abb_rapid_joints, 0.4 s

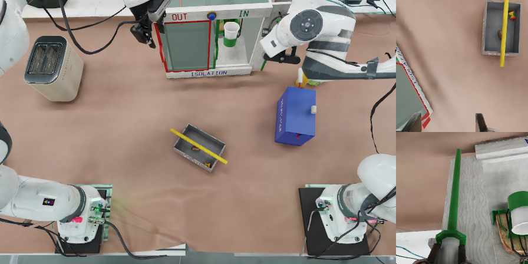R joints -52 45 99 -122 -88 109 -90, 586 -255 315, 61 -10 -78, 16 99 0, 18. L joints -8 6 -25 -90 -8 97 84, 478 170 433, -7 -16 -98, -90 44 0, 55. Camera -50 34 1037, 33 1 -94, -1 -100 -1
T_ROB_R: MoveAbsJ [-52.1,45.2,99.4,-121.8,-88.1,109.5,-89.6], vmax, fine, tool0;
T_ROB_R: g_MoveTo 18.2;
T_ROB_L: MoveAbsJ [-8.0,5.6,-25.3,-90.1,-7.6,97.3,84.1], vmax, fine, tool0;
T_ROB_L: g_MoveTo 54.8;

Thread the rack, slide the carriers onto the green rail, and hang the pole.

T_ROB_R: MoveAbsJ [-51.2,45.5,98.1,-120.6,-88.4,109.7,-90.4], vmax, fine, tool0;
T_ROB_R: g_MoveTo 0.2;
T_ROB_L: g_MoveTo 55.2;
